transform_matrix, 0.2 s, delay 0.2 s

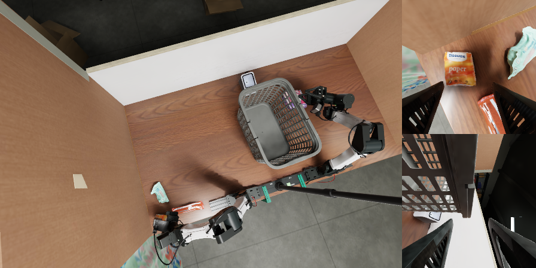R 431 -184 276, 43 90 8, -3 -8 100, 57. L 15 719 42, 32 42 -85, 88 -47 10, 84. Camera 183 463 1190, 21 -7 -97, -29 -96 0
right matrix: -0.905 -0.027 0.425 0.431 0.426 -0.076 0.901 -0.184 0.008 0.997 0.081 0.276; gripper: 0.057
left matrix: 0.359 0.878 0.317 0.015 0.779 -0.469 0.416 0.719 0.514 0.097 -0.852 0.042; gripper: 0.084

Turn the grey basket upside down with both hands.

right matrix: -0.905 -0.027 0.425 0.431 0.426 -0.076 0.902 -0.184 0.008 0.997 0.080 0.276; gripper: 0.058
left matrix: 0.473 0.649 0.595 0.112 0.444 -0.760 0.475 0.673 0.761 0.039 -0.648 0.130; gripper: 0.079
